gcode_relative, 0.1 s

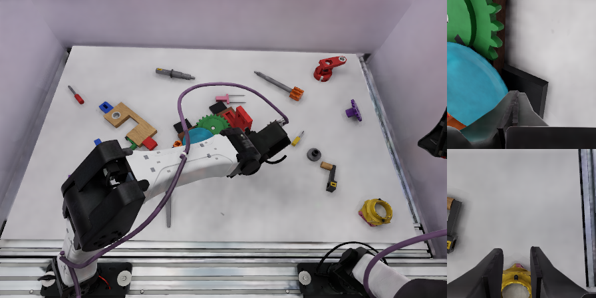R 258 -451 248, 71 -5 -70, -7 -100 1, 18. L 318 -28 69, 63 3 -78, -65 -53 -54, 0. Camera -2 3 704, 46 -3 -89, 0 -100 3

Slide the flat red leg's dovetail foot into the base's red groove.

T1 G91 G1 X0.0 Y0.0 Z0.0 A0.0 B0.0 C0.0 S19.0
T2 G91 G1 X5.5 Y-9.0 Z-3.3 A0.1 B-1.0 C0.3 S0.0
